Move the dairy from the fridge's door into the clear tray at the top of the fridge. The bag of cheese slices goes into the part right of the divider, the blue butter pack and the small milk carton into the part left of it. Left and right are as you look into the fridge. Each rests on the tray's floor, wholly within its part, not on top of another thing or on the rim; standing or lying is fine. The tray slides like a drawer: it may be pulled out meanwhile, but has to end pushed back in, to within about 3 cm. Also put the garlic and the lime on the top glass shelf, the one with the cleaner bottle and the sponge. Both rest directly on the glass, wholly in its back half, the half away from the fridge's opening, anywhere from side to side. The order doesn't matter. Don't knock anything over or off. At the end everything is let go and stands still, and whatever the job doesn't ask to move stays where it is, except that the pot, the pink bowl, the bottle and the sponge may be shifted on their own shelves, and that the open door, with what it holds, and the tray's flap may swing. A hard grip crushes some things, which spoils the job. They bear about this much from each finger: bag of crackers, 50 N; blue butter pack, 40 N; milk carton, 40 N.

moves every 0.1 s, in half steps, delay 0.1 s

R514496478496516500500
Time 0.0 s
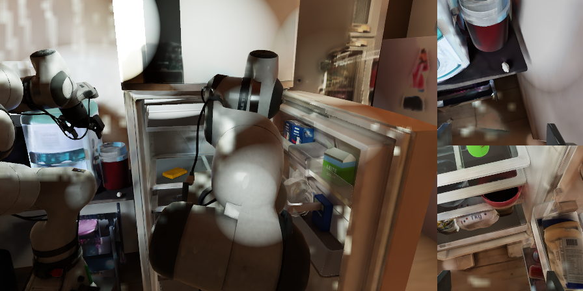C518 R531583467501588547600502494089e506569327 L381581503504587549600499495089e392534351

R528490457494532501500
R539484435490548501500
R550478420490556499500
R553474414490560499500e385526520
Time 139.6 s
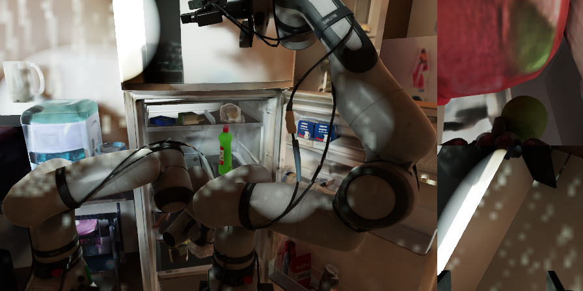C518 R478477443403512521487547413089e576563359 L496696564549516586488599489000e467590437

L493464477528502497500
L498466478526502499500
L500472480520502500500
L498474482516500500500
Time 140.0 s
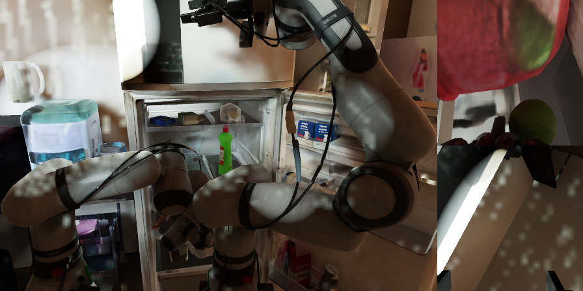C518 R478477443403512521487547413089e576563359 L496694563549509587489599496000e467591436

L498476484512500501500
L498478484512500501500
L498478484512500501500
L501478486510500501500
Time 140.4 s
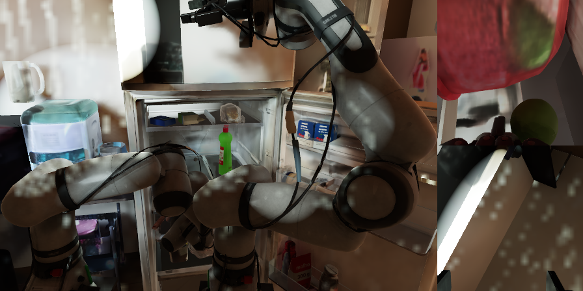C518 R478477443403511521487547413089e576563359 L495693562549507587489599498000e467592435

L503482488508502501500
L503488494
L500492500
L498494504
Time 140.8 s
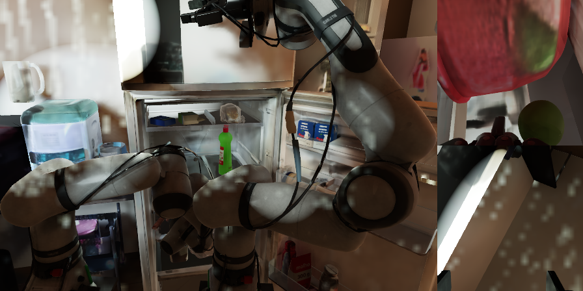C518 R478477443403511521487547413089e576563359 L496692560550504587488599502000e468592433

L498496504
L500496504
L500498504
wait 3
L503500514498498496500
L509500525495498494500
L512500537495498494500
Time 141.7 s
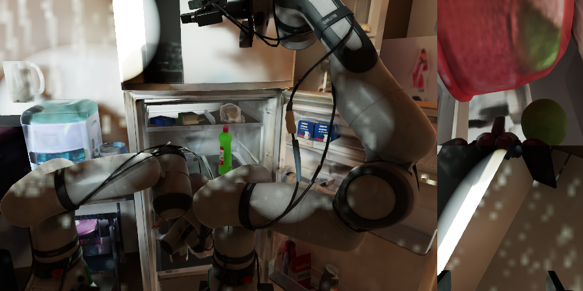C518 R478477443403511521487547413089e576563359 L496691561550504587489599502000e468592434

L513504547493498493500
L508508539493498495500
L505514528492500497500
L504526516486500501500e493496525
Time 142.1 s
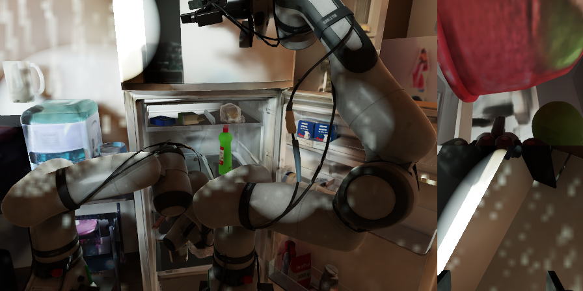C518 R478477443403511521487547413089e576563359 L497689565549501587492600503000e467592436

L505536508480502504500
L507540505476502505500
L505540506474500505500
L505530508480500504500
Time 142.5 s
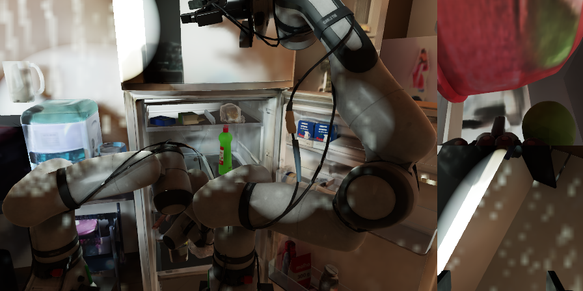C518 R478477443403511521487547413089e576563359 L497692566549507587490599498000e466591438

L503520508486498501500
L503516506488498499500
L502516504490500499500
L498516496490500501500
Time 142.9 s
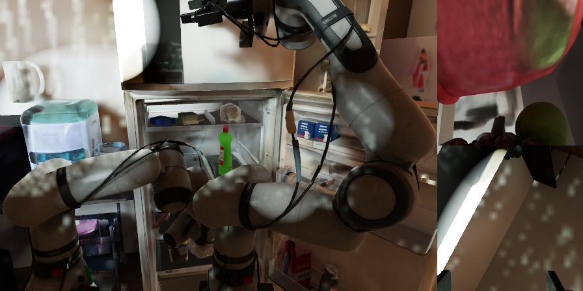C518 R478477443403511521487547413089e576563359 L497693566549510587489599494000e466590439

L495516487488500501500
L490512481490500501500
L485510473490500501500
L482508468492500501500
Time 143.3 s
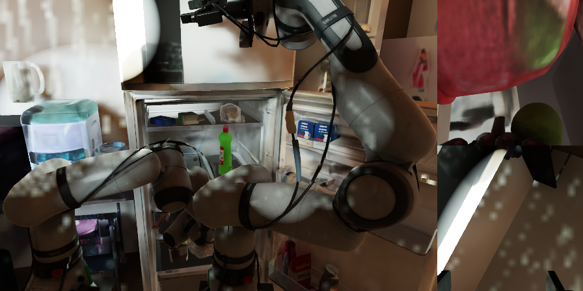C518 R478477443403511521487547413089e576563359 L496694565549513586488599492000e466590438

L482506462492500501500
L483504458492500501500e510488465
L485504455494502501500e512492461
L485502455
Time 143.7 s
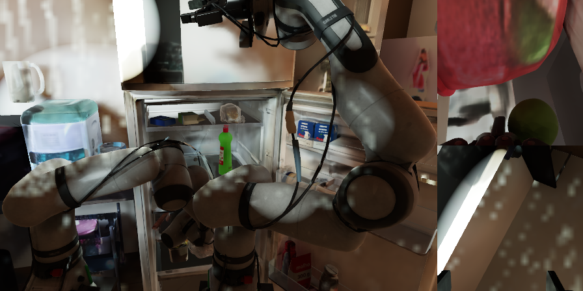C518 R478477443403511521487547413089e576563359 L494695562548515586488599490000e467588437

L484500461
L485496471
L488494479
L491494487
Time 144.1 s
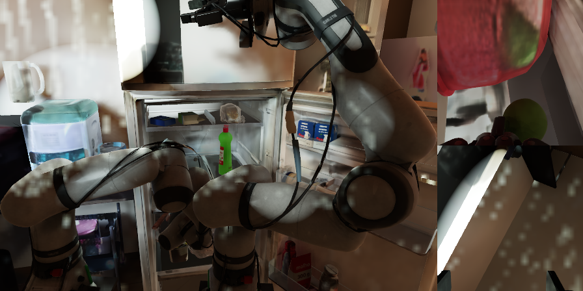C518 R478477443403511521487547413089e576563359 L493696558548517586486598488000e468587434

L493494489
L495492490
L497486490510500503500
L497478492519500508500
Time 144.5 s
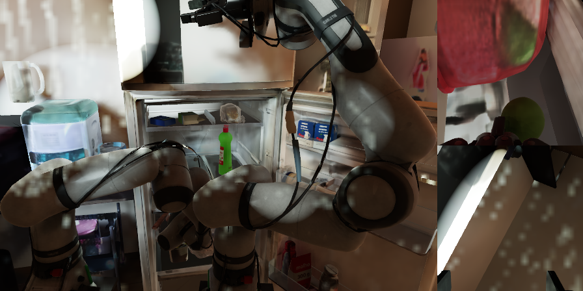C518 R478477443403511521487547413089e576563359 L492696557548517586486598488000e468587433

L499474494528500513500
L502474496532502517500
L502486498526502513500
L500496500517504510500
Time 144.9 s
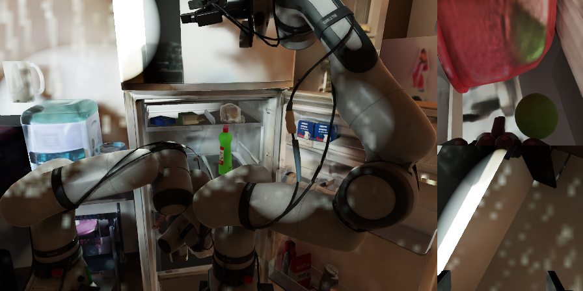C518 R478477443403511521487547413089e576563359 L492692556546510588483598498000e469587430

L500502502511504507500
L500502504509504505500
L500500504509502505500
L502502504507502505500
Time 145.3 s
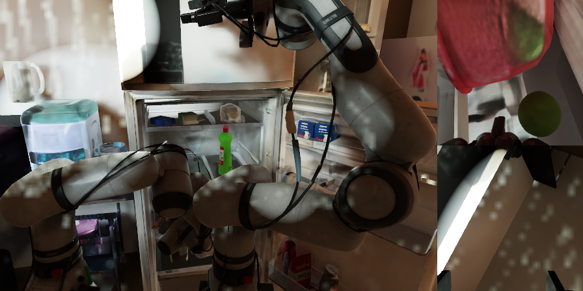C518 R478477443403511521487547413089e576563359 L492691556547508588481598502000e469589429

L504504502504502504500
L504504502
L504504502
L504504504
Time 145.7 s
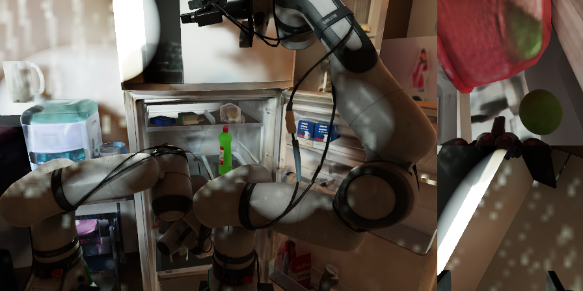C518 R478477443403511521487547413089e576563359 L492691556547507588479598504000e469590428

L502502504
hold
hold
hold
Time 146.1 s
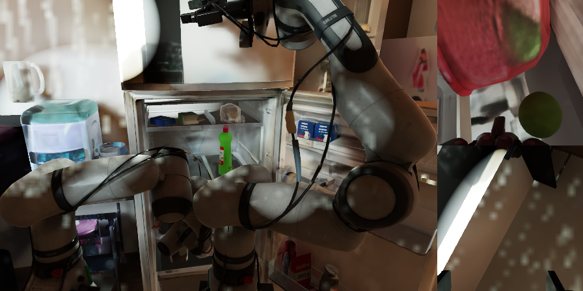C518 R478477443403511521487547413089e576563359 L492691556548506588479598505000e469591428

hold
L496504498501500514500
L495508494505500530500
L493512493506498542500
L495516488505498550500
L495514487506500552500
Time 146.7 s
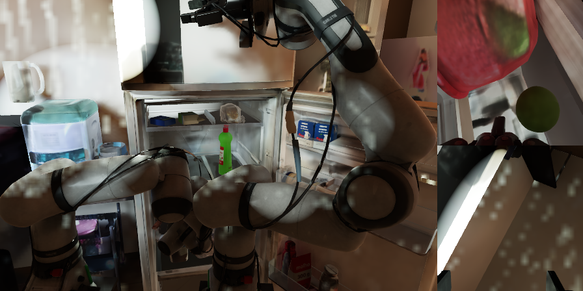C518 R478477443403511521487547413089e576563359 L491692556547509588466594508000e469591427

L494514485506500554500
L492514485506500554500e504486479
L491516487506500554500e502488482
L491516487506502554500
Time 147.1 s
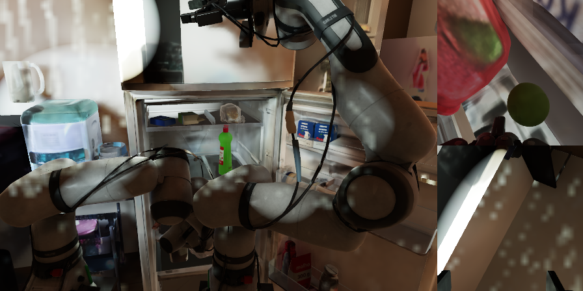C518 R478477443403511521487547413089e576563359 L492694555544516589444582513000e470590424

L493514489508502553500
L495514490508502553500
L495514490508502553500
L495512492504502540500e501498490
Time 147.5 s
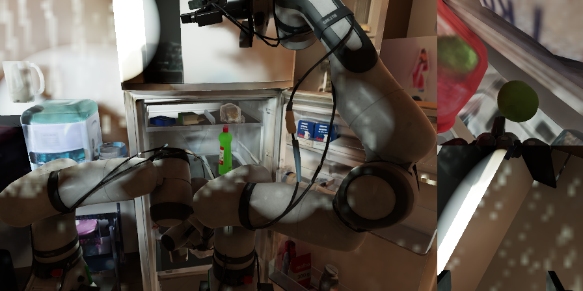C518 R478477443403511521487547413089e576563359 L491695554540522589425564518000e470590422

L495510494501500524500e500498496
L492510497499498514500
L492508497497498508500
L492508497497498506500
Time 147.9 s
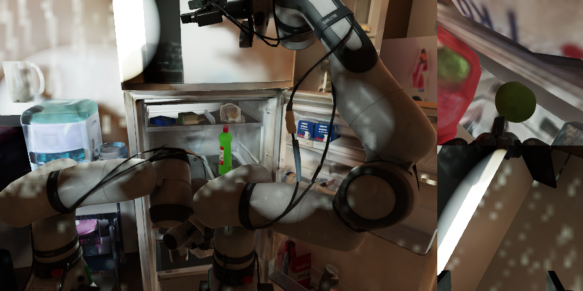C518 R478477443403511521487547413089e576563359 L491696554538524589419554520000e470590421

L492508497496498504500
L494506499
L498504498
hold
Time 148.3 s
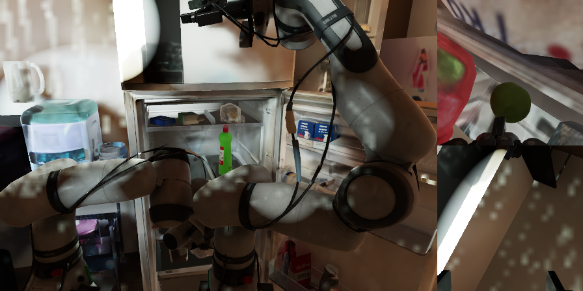C518 R478477443403511521487547413089e576563359 L490697553537526589417553519000e470590421

hold
hold
hold
Le498478520
Le494458543
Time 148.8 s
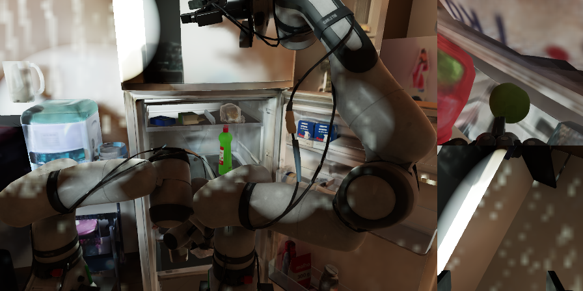C518 R478477443403511521487547413089e576563359 L490697553537526589417553519000e470590421

Le491440565
L500494502e483422586
L499486506e478412597
L497478506e470410598
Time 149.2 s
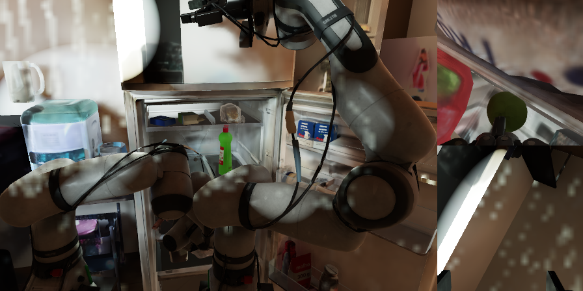C518 R478477443403511521487547413089e576563359 L491699553538527589417552520000e469586427

L498480502e470424582
L499488494
L499500488
L500510484
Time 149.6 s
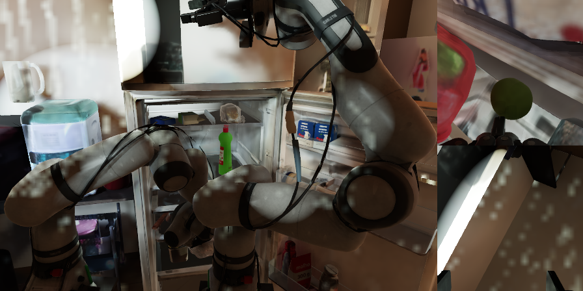C518 R478477443403511521487547413089e576563359 L490695555536526590417554518000e465575439

L499518486
L499516494
L500510504
L503506508
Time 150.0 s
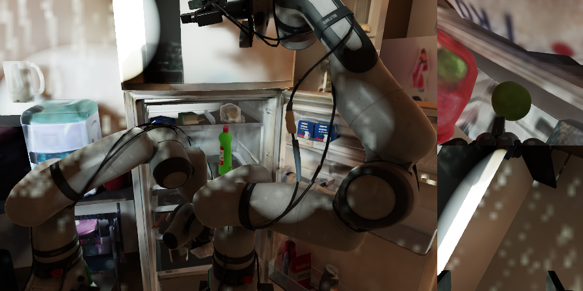C518 R478477443403511521487547413089e576563359 L490696552537527589417553518000e465573440

L503504508
L505502508
L505502508
L505502506
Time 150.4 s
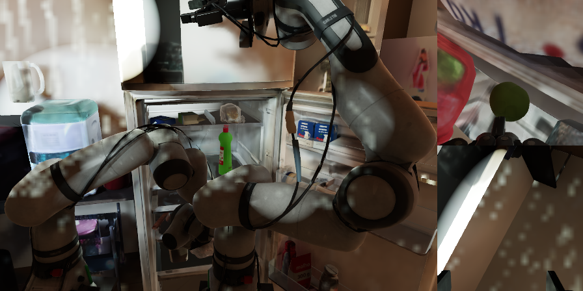C518 R478477443403511521487547413089e576563359 L490696553537526589417552519000e465574439

L502502504
hold
hold
hold
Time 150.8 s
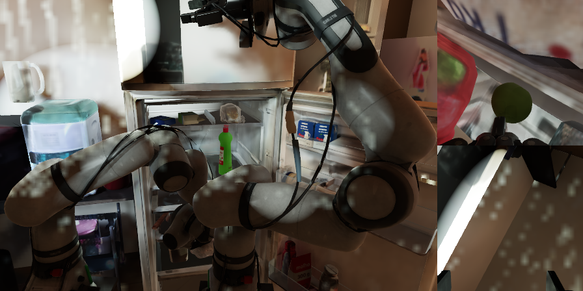C518 R478477443403511521487547413089e576563359 L491696553538525589417553520000e465575439

hold
hold
L498504498502500516540
L498506496505504530540
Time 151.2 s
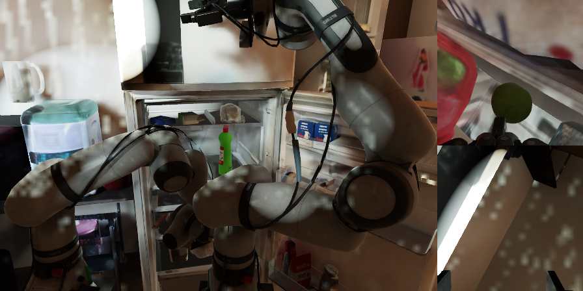C518 R478477443403511521487547413089e576563359 L491696553538525589417553520001e465575439

L497506494507506544540
L497506494509506549540e514516462
L498506496509506551540e514518460
L498508496511506551533
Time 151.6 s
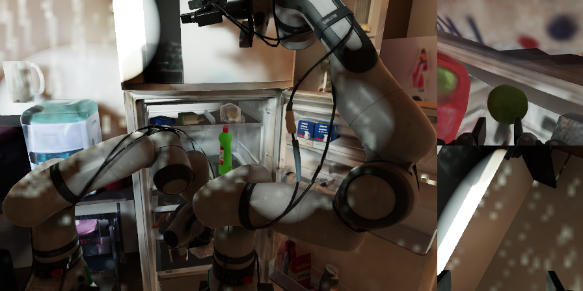C518 R478477443403511521487547413089e576563359 L490697553535530589410536524035e466576436

L498512496511508551523
L496514500511510551514
L492514503511510551505
L493514507510510553500
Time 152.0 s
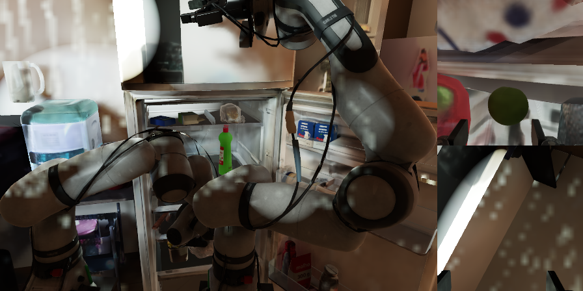C518 R478477443403511521487547413089e576563359 L491697552533534588405510531063e468578430

L492514505510510553500
L494514505510512553500
L494516505509512551500
L492518503509512551500
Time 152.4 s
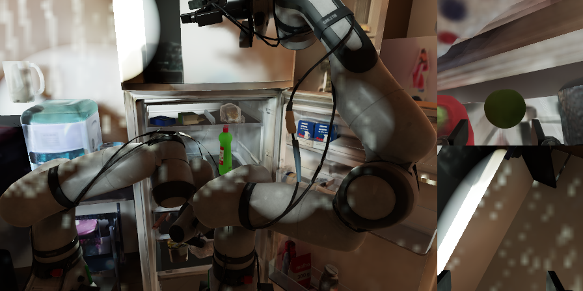C518 R478477443403511521487547413089e576563359 L491698553530537588409485537063e469581428

L492516503508508537500
L492514501505504524500
L490512501501500514500
L488510501501498510500
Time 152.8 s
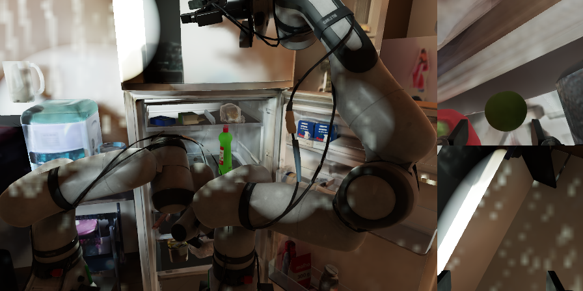C518 R478477443403511521487547413089e576563359 L491699553529538588413472540063e469583426

L488508501501498508500
L488508501501496506500
L490506499
L494504499
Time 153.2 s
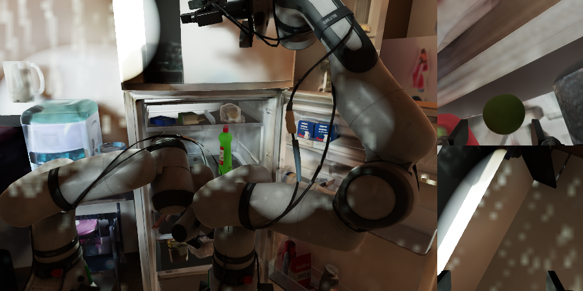C518 R478477443403511521487547413089e576563359 L490700553527539588413469540063e469584426

hold
hold
hold
hold
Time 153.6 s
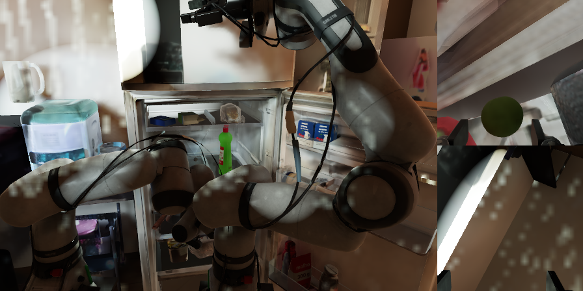C518 R478477443403511521487547413089e576563359 L490700553526539588413469539063e469584427

L503502514
L509504525
L510506537
L511510545
L509512547
L509512545
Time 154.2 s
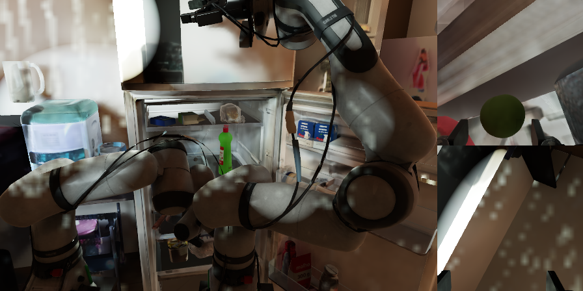C518 R478477443403511521487547413089e576563359 L492700557526539588414469539063e469586429

L506510536
L505508532
L507508527
L507506525
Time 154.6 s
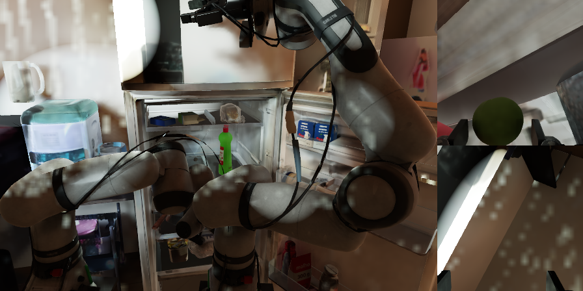C518 R478477443403511521487547413089e576563359 L493701562526539589413469539063e468588433

L507506525e490498535
L505506526e490496537
L503506528
L502506522
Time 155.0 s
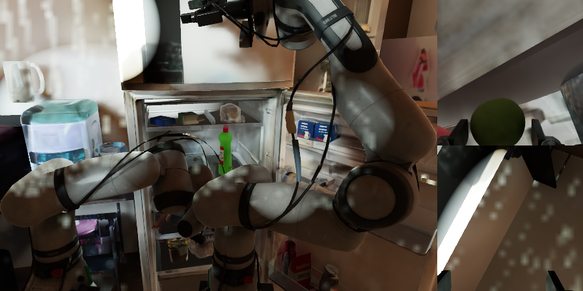C518 R478477443403511521487547413089e576563359 L494702564526539589414468539063e467589435

L502504516
L503502510
L503502508
L503502508
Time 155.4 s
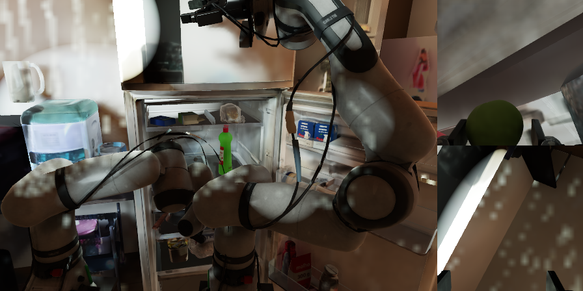C518 R478477443403511521487547413089e576563359 L494702565526539589414468539063e467589437

L503502508
L503500508
L503498506
L500496504
L502496502498500498460
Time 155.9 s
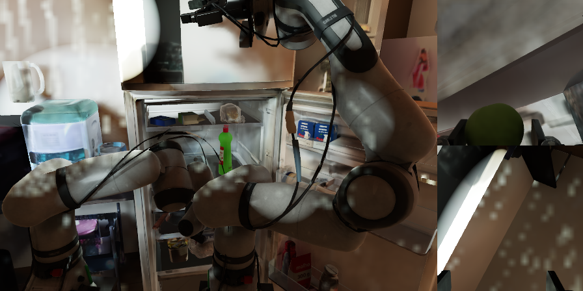C518 R478477443403511521487547413089e576563359 L494703566525539588413469539063e466589439

L502496502500500498460
L500496502500500498460
L500496500500500498460
L498498498500502500460
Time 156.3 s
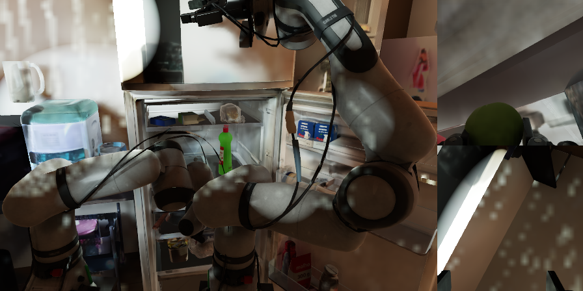C518 R478477443403511521487547413089e576563359 L494703566525539588413469539046e466589439

L498498498500502500460
L498498498500500500460
L498496498
L498496498
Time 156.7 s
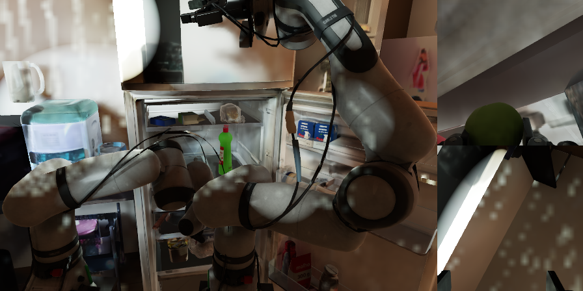C518 R478477443403511521487547413089e576563359 L494703566526540588413469539046e466589439

L498496498
L500496498
L500496498
L500496498
L500496498
L500496498
L500496498
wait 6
L499494486500498496490
L499486476499494492490
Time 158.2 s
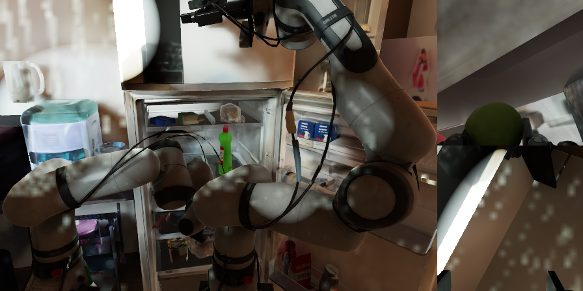C518 R478477443403511521487547413089e576563359 L494702566526539588413470539046e466588439

L498480464499490490490
L497476456499486486490
L492474447495484487490
L486476443493482487490
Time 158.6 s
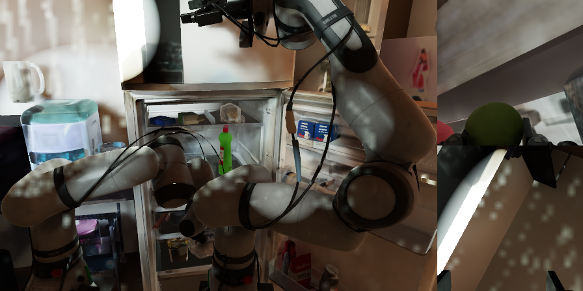C518 R478477443403511521487547413089e576563359 L494700562523539589410473535046e467585436

L477478438489480487490
L471482435485476490490
L470478423479476490490
L471474413473476493490
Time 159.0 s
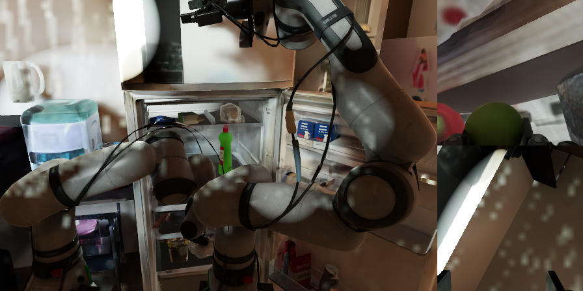C518 R478477443403511521487547413089e576563359 L492698553518542589406479529046e468578431

L479476434479482496490
L483468431480484498490
L484462429480486500490
L485464435482488500490
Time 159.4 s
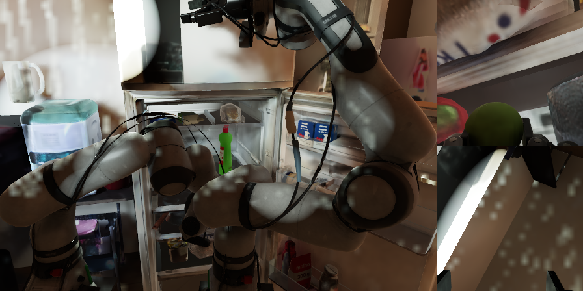C518 R478477443403511521487547413089e576563359 L489695541511551585404484522046e467568425

L488448425484490502490
L491436414487492505490
L492420410491496509490
L494406410495500513490
